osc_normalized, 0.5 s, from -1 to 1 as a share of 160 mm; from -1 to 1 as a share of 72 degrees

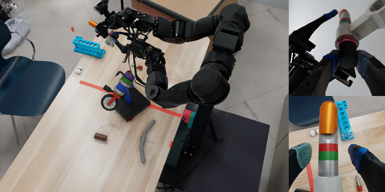R 522 -98 307, 72 -17 -68, -22 -97 1, 47. L 446 -76 308, 98 -17 6, 16 66 -74, 21. Camera -20 739 1240, 21 -52 -83, -93 -38 0

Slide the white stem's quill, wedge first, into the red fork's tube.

[0.009, 0.001, -0.003, -0.001, 0.006, -0.011, 0.93, 0.000, 0.000, 0.000, 0.000, 0.000, 0.000, 1.00]
